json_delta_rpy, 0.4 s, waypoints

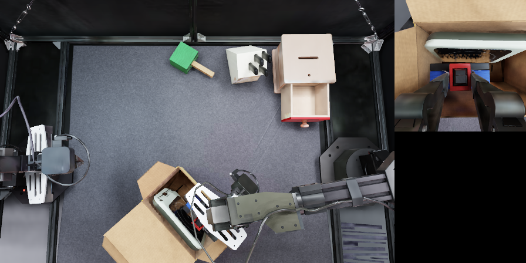R -123 -15 174, -23 25 -94, 72 69 0, 27. L 16 270 227, 3 -45 -89, 100 10 -1, 0. Camera -3 -1 857, 14 0 -99, 0 -100 0

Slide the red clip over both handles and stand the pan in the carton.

{"right": {"position": {"x": -2.0, "y": -2.0, "z": 12.0}, "rotation": {"roll": 1.8, "pitch": 0.1, "yaw": 0.0}, "grip": 0.00}, "left": {"position": {"x": 1.8, "y": -3.0, "z": 1.6}, "rotation": {"roll": 0.1, "pitch": -0.2, "yaw": 0.2}}}
